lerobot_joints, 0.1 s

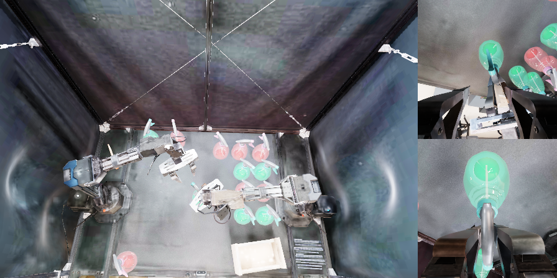R joints 7 15 -14 -18 77 -126, 13 18 211, 29 24 -93, -70 71 -3, 10. L joints 19 0 -11 -19 90 -100, 55 76 297, -25 -25 -93, 46 -88 12, 50. Camera -229 8 1245, 44 -2 -90, 2 -100 3
{"right_j1.pos": 7.0, "right_j2.pos": 14.7, "right_j3.pos": -14.1, "right_j4.pos": -18.1, "right_j5.pos": 76.9, "right_j6.pos": -125.9, "right_grip.pos": 16, "left_j1.pos": 19.0, "left_j2.pos": 0.1, "left_j3.pos": -10.8, "left_j4.pos": -18.7, "left_j5.pos": 90.4, "left_j6.pos": -100.0, "left_grip.pos": 81}

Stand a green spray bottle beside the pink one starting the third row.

{"right_j1.pos": 3.0, "right_j2.pos": 10.2, "right_j3.pos": -8.3, "right_j4.pos": -16.3, "right_j5.pos": 74.2, "right_j6.pos": -131.0, "right_grip.pos": 0, "left_j1.pos": 21.8, "left_j2.pos": 0.3, "left_j3.pos": -11.7, "left_j4.pos": -13.4, "left_j5.pos": 91.3, "left_j6.pos": -74.4, "left_grip.pos": 84}
